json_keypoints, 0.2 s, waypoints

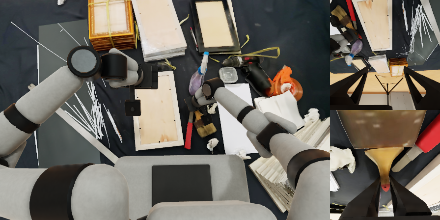R 442 -87 15, 13 6 -99, -39 92 0, 20. L 401 146 349, 32 -1 -95, 0 100 -1, 89. Camera 91 78 942, 34 -3 -94, -2 -100 3
{"right": {"points": [426.4, -93.9, 134.3, 449.8, -105.7, 15.4, 433.9, -68.6, 15.5]}, "left": {"points": [361.9, 146.8, 462.7, 400.7, 200.6, 348.8, 400.6, 91.6, 349.4]}}

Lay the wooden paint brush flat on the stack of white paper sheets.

{"right": {"points": [426.0, -97.7, 156.6, 444.8, -100.7, 37.7, 437.1, -82.3, 37.7]}}
